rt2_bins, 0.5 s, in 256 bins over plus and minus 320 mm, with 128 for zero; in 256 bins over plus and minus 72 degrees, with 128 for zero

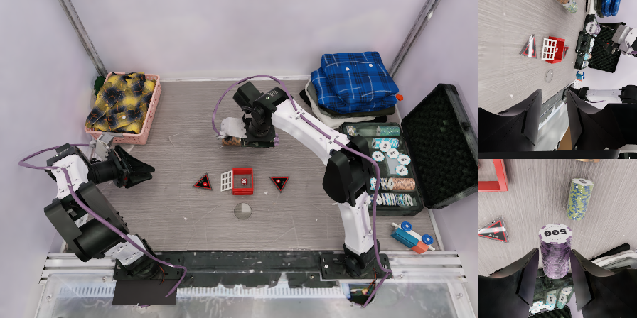R 369 -46 133, 23 13 -96, 97 8 24, 38. L 244 304 159, 53 -71 -46, 19 -44 88, 33. Camera -179 21 955, 50 2 -87, 0 -100 -2

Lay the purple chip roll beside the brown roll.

0 127 160 121 127 123 129 180 128 128 128 128 128 128 159
